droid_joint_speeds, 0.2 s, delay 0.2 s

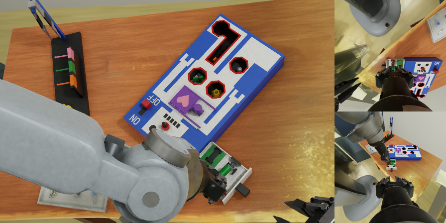R joints 6 -6 -87 131 51 -21 -8, 279 -223 113, 36 46 -81, 78 -63 -1, 25. L joints -17 -84 94 -103 43 -9 53, 348 -116 40, 24 -20 -95, 63 78 0, 13. Camera 152 -199 850, 36 21 -91, 8 -98 -19

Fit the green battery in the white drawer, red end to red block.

[0.00, 0.00, 0.00, 0.00, 0.00, 0.00, 0.00, 0.74, 0.12, 0.04, -0.16, 0.07, 0.09, -0.15, 0.09, 1.00]
